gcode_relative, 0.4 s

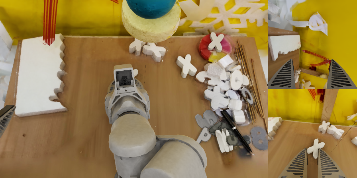R 550 37 32, 70 9 -71, 13 -99 0, 35. L 434 252 263, 93 1 -36, 36 1 93, 119. Camera 269 3 613, 41 1 -91, 0 -100 -1

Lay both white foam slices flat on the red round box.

T1 G91 G1 X-48.8 Y-8.0 Z26.1 A-0.1 B-1.9 C1.7 S30.3
T2 G91 G1 X0.0 Y0.0 Z0.0 A0.0 B0.0 C0.0 S118.8
